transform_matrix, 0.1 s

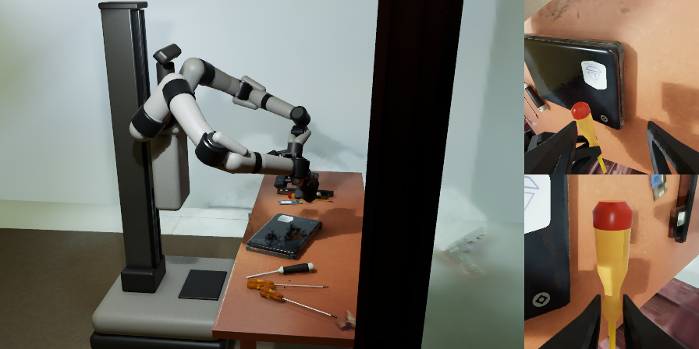R 473 -21 106, 12 62 -78, 17 76 63, 18. L 405 67 136, -8 -52 -85, 35 79 -51, 57. Camera 477 -1756 823, -9 94 -34, 100 10 0
right matrix: -0.978 0.174 0.118 0.473 0.210 0.758 0.618 -0.021 0.018 0.629 -0.777 0.106; gripper: 0.018
left matrix: -0.935 0.347 -0.078 0.405 0.335 0.786 -0.519 0.067 -0.119 -0.511 -0.851 0.136; gripper: 0.057

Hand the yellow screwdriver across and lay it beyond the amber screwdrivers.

right matrix: -0.896 0.378 0.233 0.494 0.442 0.705 0.555 -0.091 0.046 0.600 -0.799 0.106; gripper: 0.004
left matrix: -0.832 0.554 -0.003 0.402 0.512 0.766 -0.389 0.061 -0.214 -0.325 -0.921 0.134; gripper: 0.064
